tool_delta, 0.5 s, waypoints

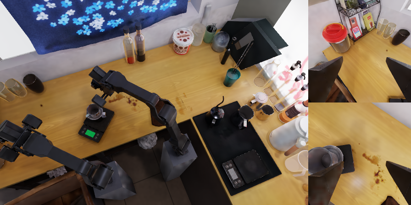R -246 960 516, -34 90 27, 54 -5 84, 85. L -573 852 255, -72 62 31, 40 1 91, 86. Camera 1143, 0 90 43, 100 0 0

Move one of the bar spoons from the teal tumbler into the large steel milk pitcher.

R490746504460524552501 L500500500
